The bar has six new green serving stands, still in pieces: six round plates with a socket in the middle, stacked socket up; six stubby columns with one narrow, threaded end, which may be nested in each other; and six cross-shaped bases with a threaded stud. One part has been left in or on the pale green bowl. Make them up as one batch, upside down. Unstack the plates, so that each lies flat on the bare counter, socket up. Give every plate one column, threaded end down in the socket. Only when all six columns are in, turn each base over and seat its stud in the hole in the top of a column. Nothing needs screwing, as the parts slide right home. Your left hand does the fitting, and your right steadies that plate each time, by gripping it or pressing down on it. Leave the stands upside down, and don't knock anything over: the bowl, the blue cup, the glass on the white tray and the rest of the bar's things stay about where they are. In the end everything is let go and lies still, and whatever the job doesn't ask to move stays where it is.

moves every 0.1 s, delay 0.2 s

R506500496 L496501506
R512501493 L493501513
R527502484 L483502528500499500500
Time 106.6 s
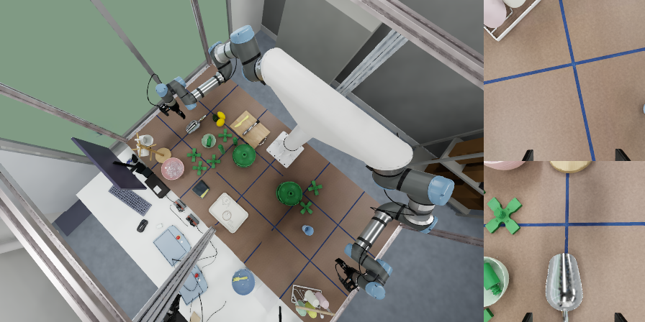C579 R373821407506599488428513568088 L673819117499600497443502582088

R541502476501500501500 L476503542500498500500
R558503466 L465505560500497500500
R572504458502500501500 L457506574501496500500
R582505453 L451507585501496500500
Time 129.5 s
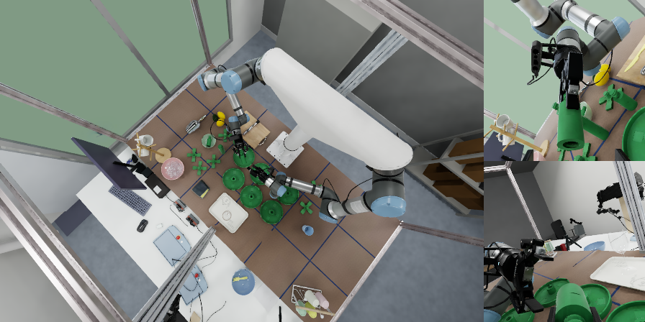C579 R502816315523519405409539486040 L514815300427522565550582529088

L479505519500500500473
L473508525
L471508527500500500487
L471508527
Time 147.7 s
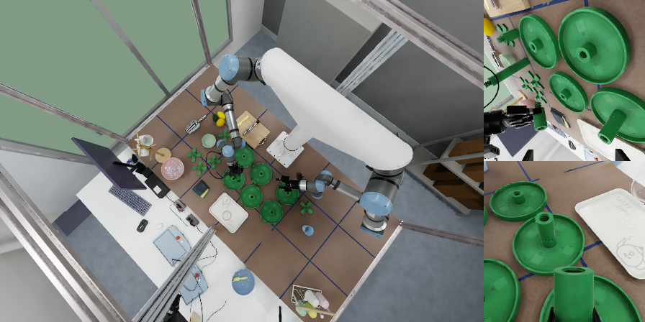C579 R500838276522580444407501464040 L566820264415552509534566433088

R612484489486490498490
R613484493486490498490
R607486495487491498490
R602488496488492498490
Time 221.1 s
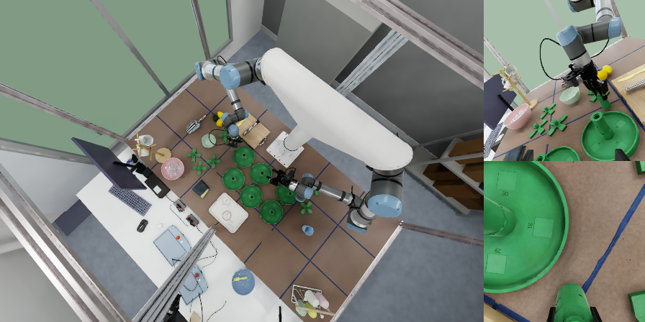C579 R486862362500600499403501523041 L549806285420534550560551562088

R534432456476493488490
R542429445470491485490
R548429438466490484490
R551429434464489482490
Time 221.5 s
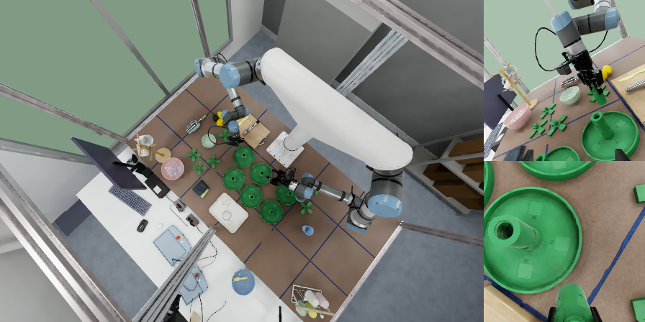C579 R493845352510598481402513517041 L549806285420534550560551562088

R554431431462489482490
R555433428461489481490
R556437426459489481490
R557440425459489480490
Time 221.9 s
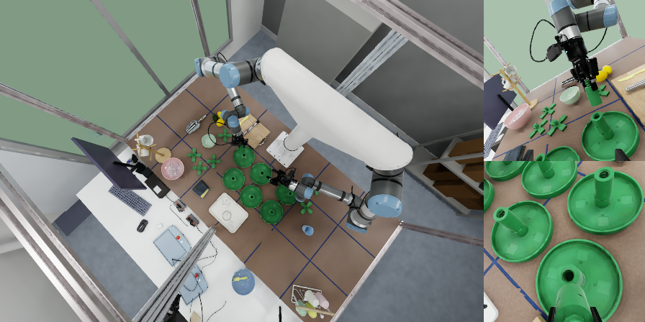C579 R506829335526584453405530501041 L549806285420534550560551562088

R559443424458488479490
R560446423457488479490
R558454426459489480490
R556461429462490482490
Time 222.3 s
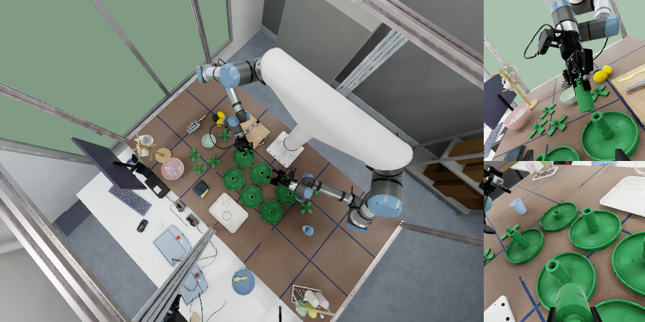C579 R518817318542562434411541482041 L549806285420534550560551562088

R546474441471492486490
R538485451480495490490
R526492467488497494490
R516496480494498497490
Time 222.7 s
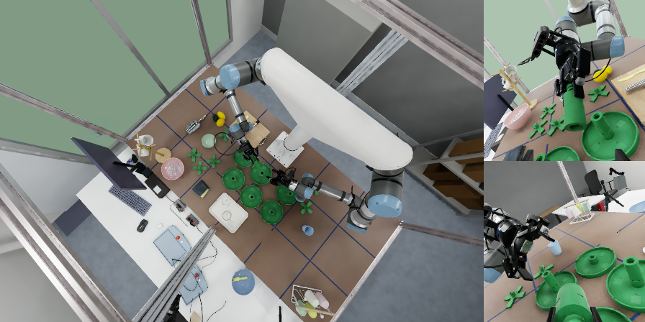C579 R531809300555532423420545461041 L549806285420534550560551562088

R509498489497499499490
R504499495
R502500498
hold
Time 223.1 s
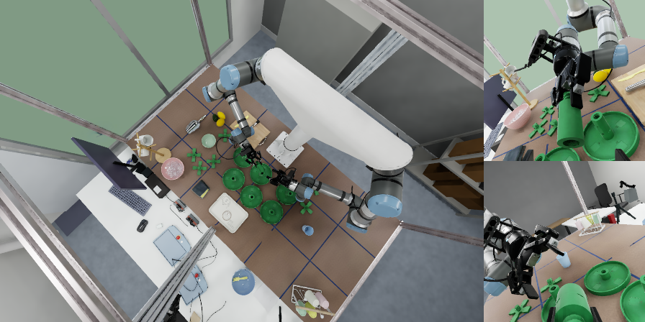C579 R534808297556528422421545459041 L549806285420534550560551562088

hold
hold
hold
L493502504500500500472
L486505508500500501472
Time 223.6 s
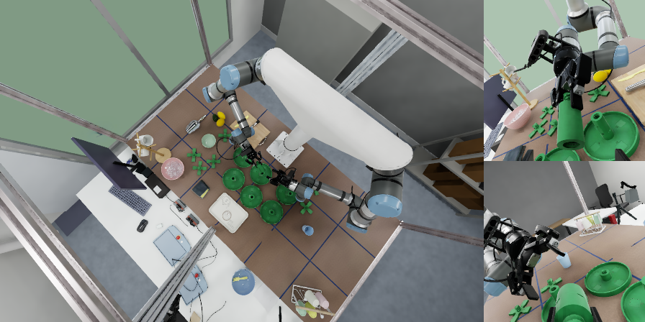C579 R534808296557528422421544458041 L549806285420534550560551562088

L477509514500500501472
L470513518
L467514520501500501486
L467513520
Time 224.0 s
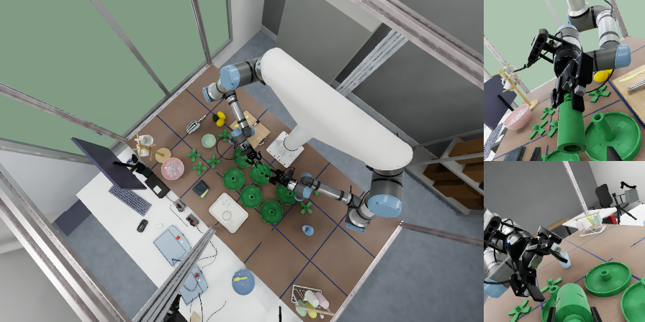C579 R534808296557528422421544458041 L545807287420533550559551562060

L473511517
L479508513
L487506509
L492503506
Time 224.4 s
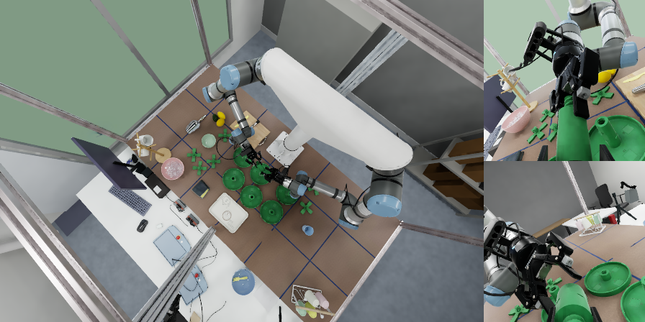C579 R534808296556528422421544458041 L538810291420532550559551562060

L496502503500500500460
L498501502500500500460
L499501501500500500460
hold
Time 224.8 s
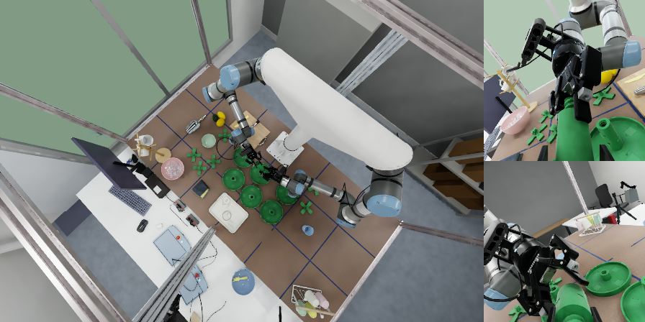C579 R534808296556528422421545458041 L536811292420532550559551562060

L500501501500500499460
L500500501500500500460
R500499500500500500521 L500500501500500500460
R500499500500500500521 L500500501500500500460
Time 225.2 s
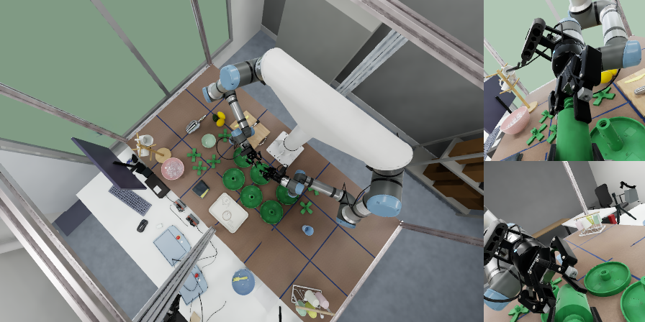C579 R534808296556528422421544459041 L536811292420532550559551562041

R500499500500500500521
R500499500500500500521
R496497505500500500518 L505502493
R492495511 L511505486
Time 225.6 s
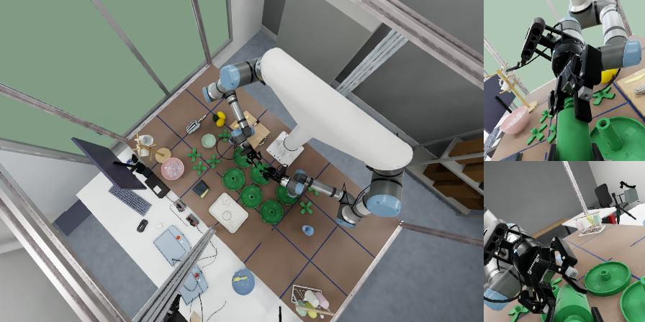C579 R534808296556528422421545459061 L536811293420532550559551562041

R485496517501502501460 L516510472502494493490
R480496521502504502460 L520513460504488486490
R492511498504509505460 L524518443508476472490
R505526472507515508490 L526522429512466461490
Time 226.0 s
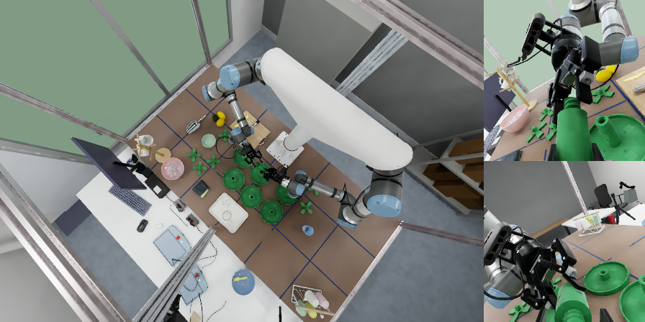C579 R532807299556529422420544459062 L539813289420534548559549564041

R519540448509519511460 L530526417515457452490
R529548432511522512468 L533528409516452447490
R534553423511523513478 L536530405517448444490
R536556420512524514478 L538530404517447443490
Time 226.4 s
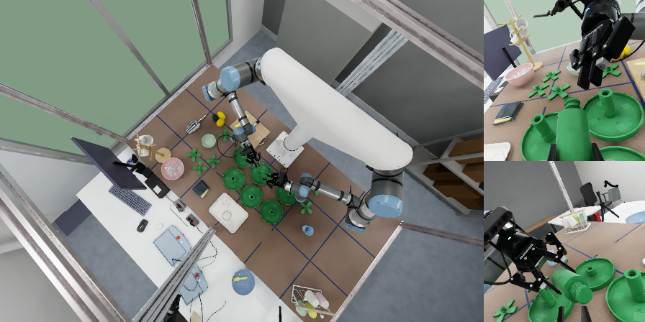C579 R533813292543537418413541472022 L544819272424558530551523583041

R537557418512525514490 L539529403517446442490
R538557418512525514500 L540528404517446442490
R538557418512525515500 L539526405517446441490
R538556418512525515500 L539525406518445441490
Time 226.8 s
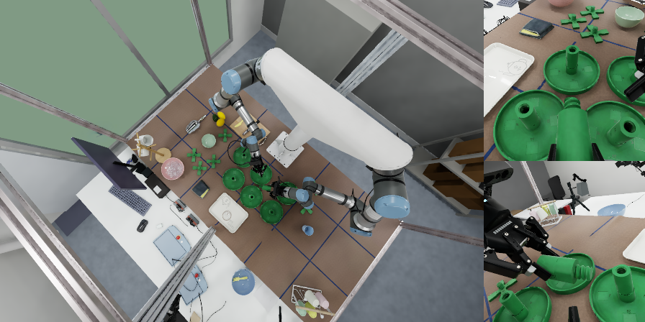C579 R543829269519550416405531498000 L553828246456589511508492599041

R539556418512525515500 L539525407518445441490
R539555418512525514500 L538523408518445441490
R539555418512525514500 L534526416516449446490
R539554418512525514500 L530529424515453451490
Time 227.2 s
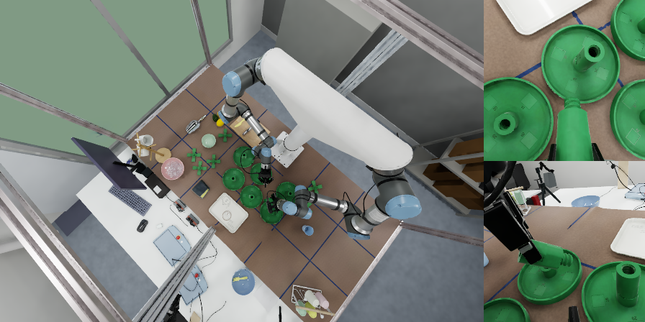C579 R551841252497559419404521518000 L561836225495599512464487592041

R536556420511523513500 L521532446511466465490
R532557423511522513500 L513534465507477478490
R521558437508516510500 L507529481504487488490
R510557450505511507500 L503523490502493494490
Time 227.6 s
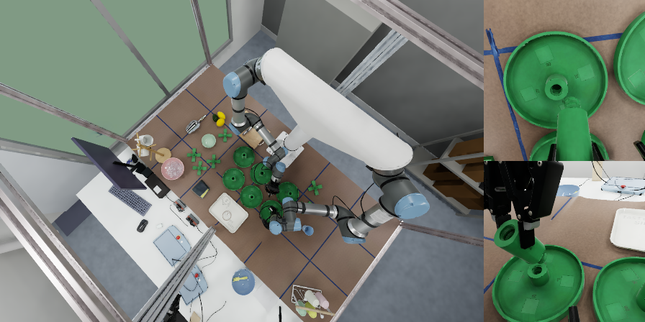C579 R559855232475565429408507539000 L568844209525593526432498573041

R503547467503506504500 L501514495501497497490
R498537479501503502500 L500508497
R497524487 L500504499
R497514493 L500502500
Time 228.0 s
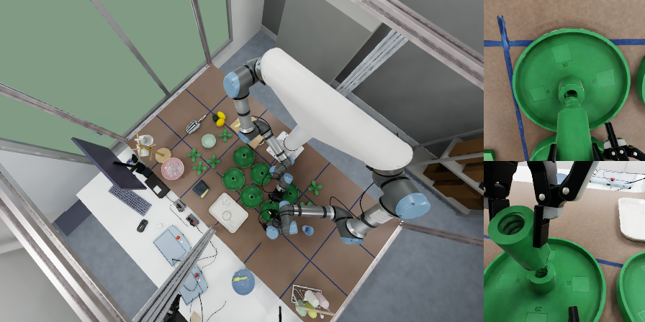C579 R562869221465567434412500547000 L569849206528591529428500569041

R498507496
R498503498
R499501498
hold
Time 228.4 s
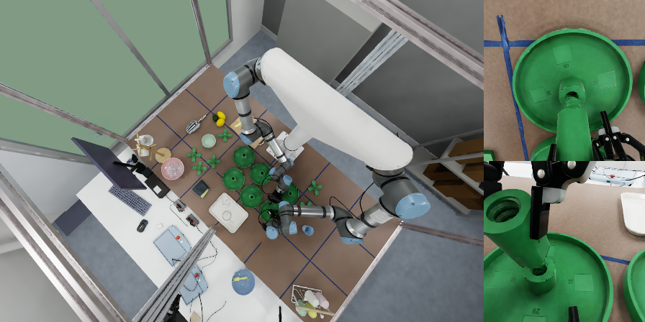C579 R562872219465567435412500547000 L569849206529591529428501569041

hold
hold
hold
hold
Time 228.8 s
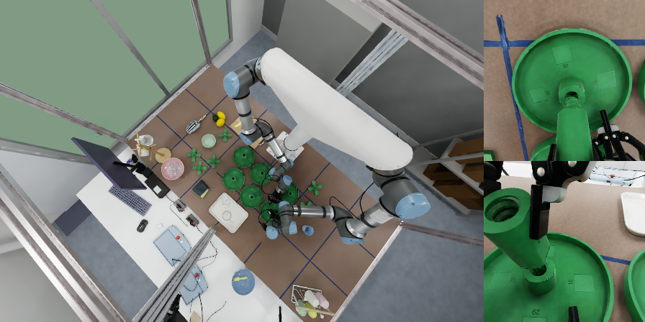C579 R561872219465567434412500547000 L569849206529591530428500569041

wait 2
R500503501
R500507501
R500508501 L500502500
R500508501 L499504500
R501506501 L500506500
R501505501 L500507500
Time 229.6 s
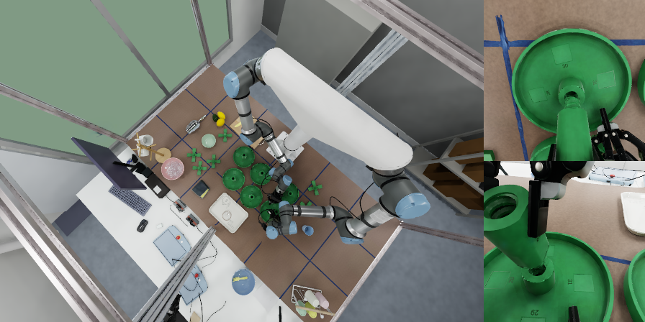C579 R561873219465567434412500547000 L569850206529591530428500569041

R501504501 L500508500
R502503500 L500508500
R502503500 L501508500
R502503500 L502507501
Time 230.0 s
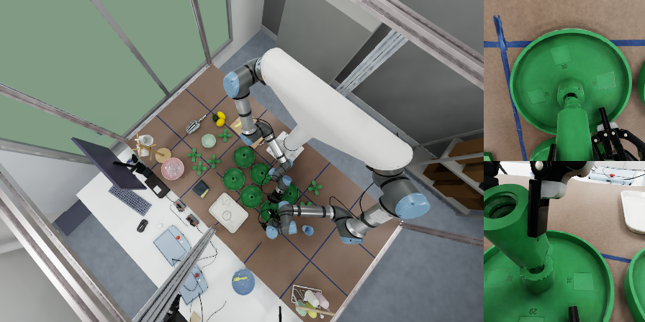C579 R561874219464567434412500547000 L568851206528591530428500569041

R502503501 L503506502
R502503501 L505505502
R501503501 L504506501501499499490
R501503501 L502505500502499498490
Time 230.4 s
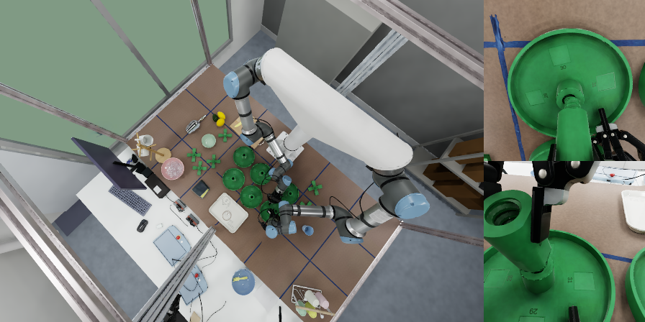C579 R561875219464566434412500548000 L569852207529591530428500569041

R501503502 L499505497505500495490
R501503502 L497505495508500493490
R501502502 L494504493510500490490
R501502502 L492504490512500489490
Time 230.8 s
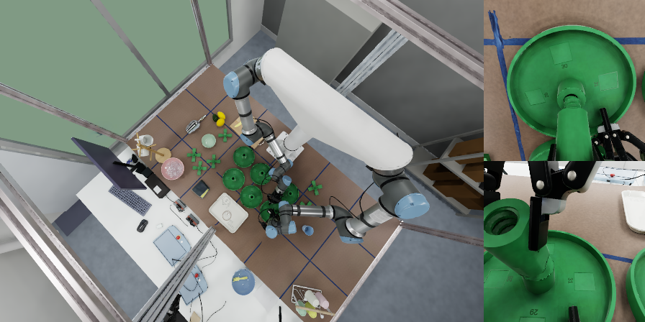C579 R561875218465566434412500548000 L569854207531590532428500569041

R501502502 L491506489514499487490
R501502502 L490507489515499486490
R501502502 L491508490513499488490
R501502502 L492509491511499490490
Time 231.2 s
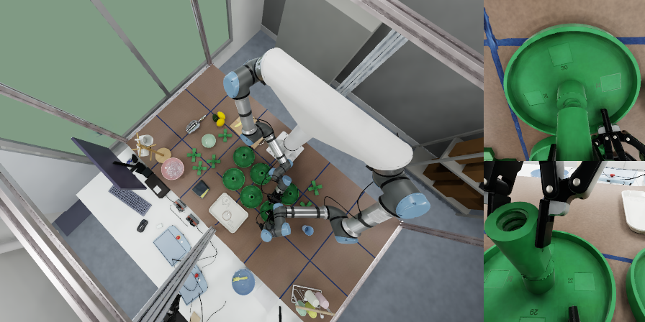C579 R561875218464566434412500548000 L567856205541581542428501569041

R501502502 L495508494508500493490
R501502502 L497508495505500496490
R500502502 L498505497503500498490
R500502501 L499503498
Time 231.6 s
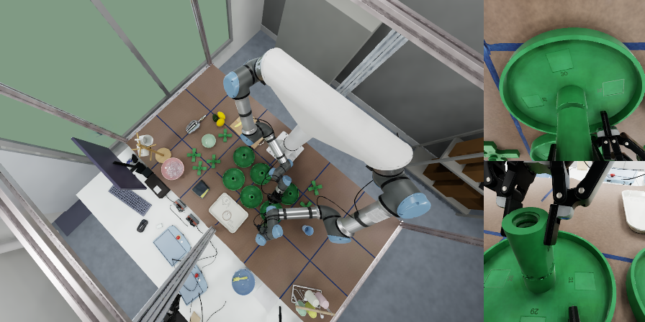C579 R561875218465566434412500547000 L566858203546575548428500569041

R500502501 L499502498
R500502501 L500501499
R500502501
R500502501
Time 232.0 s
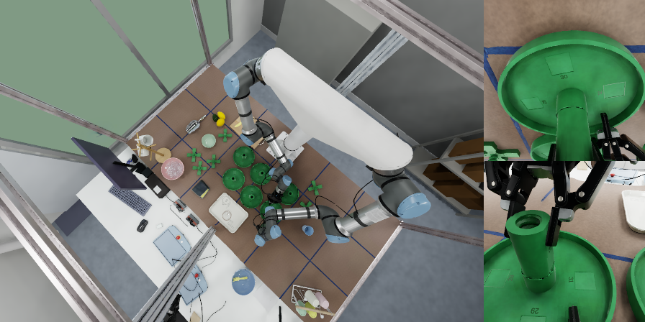C579 R561875219465566434412500547000 L565858203546574548428500569041

R500502501
R500502501
R500502501
R500502501
R500502501
R500502501
R500502501
R500502501 L500500499500500500519
R500502501 L500500499500500500519
R500502501 L499493497500500500519
R500502501 L497485495500500500519
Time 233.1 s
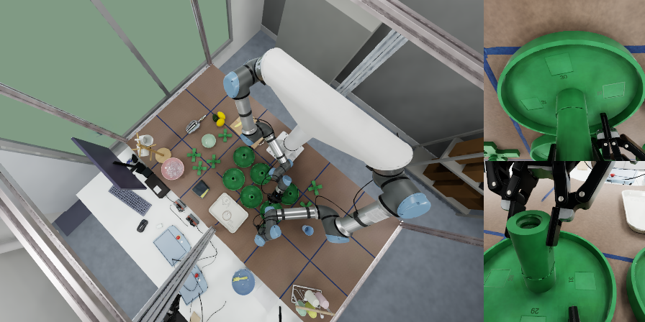C579 R561875219465566434412500547000 L565858203546574549428500569043

R501495504 L502470493498500501540
R503487506 L506456491496500503528
R506470510500502497540 L534461497491500508528
R508454512499503494540 L562471501487500512528
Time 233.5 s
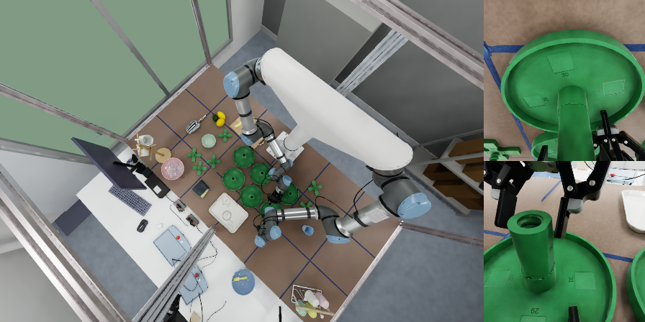C579 R562874220465567435412500547000 L565853202545575548428500569067

R511434508496510477540 L586482507483500515514
R514419504494516461540 L601489511481500518500
R516406498491523446540 L609492515479500519500
R516396494490528435540 L612494518479500520500
